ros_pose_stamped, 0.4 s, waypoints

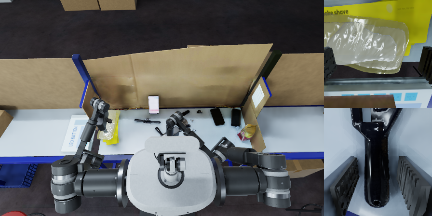R 381 -20 15, 0 -1 -100, 60 -80 0, 37. L 474 426 114, -2 1 -100, -100 1 2, 80. Camera -171 21 1281, 56 1 -83, -1 -100 -2
right_pose: {position: {x: 0.3809, y: -0.0200, z: 0.0149}, orientation: {x: 0.948, y: 0.319, z: -0.002, w: 0.003}}
right_gripper: {position: 0.0367}
left_pose: {position: {x: 0.4743, y: 0.4258, z: 0.1143}, orientation: {x: 0.702, y: -0.712, z: -0.009, w: 0.003}}
left_gripper: {position: 0.0800}

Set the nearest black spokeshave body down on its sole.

right_pose: {position: {x: 0.3809, y: -0.0202, z: 0.0148}, orientation: {x: 0.948, y: 0.318, z: -0.001, w: 0.003}}
right_gripper: {position: 0.0000}
left_pose: {position: {x: 0.4742, y: 0.4258, z: 0.1141}, orientation: {x: 0.702, y: -0.712, z: -0.008, w: 0.003}}
